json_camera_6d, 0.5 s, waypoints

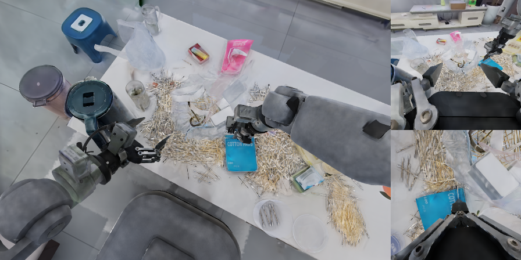R 148 31 732, -21 29 94, 9 -95 31, 0. L -107 -6 524, 51 -47 72, 80 56 -19, 88. Camera 753, 0 -30 -95
{"right": {"position": [0.148, 0.031, 0.732], "rotation": [-0.975, -0.144, -0.170, 0.086, -0.947, 0.308], "gripper": 0.000}, "left": {"position": [-0.107, -0.006, 0.524], "rotation": [0.316, -0.678, -0.663, 0.803, 0.564, -0.194], "gripper": 0.088}}

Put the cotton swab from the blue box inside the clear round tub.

{"right": {"position": [0.183, 0.090, 0.638], "rotation": [-0.919, -0.381, -0.100, 0.340, -0.895, 0.290], "gripper": 0.000}, "left": {"position": [-0.107, -0.006, 0.524], "rotation": [0.316, -0.678, -0.663, 0.803, 0.564, -0.194], "gripper": 0.088}}
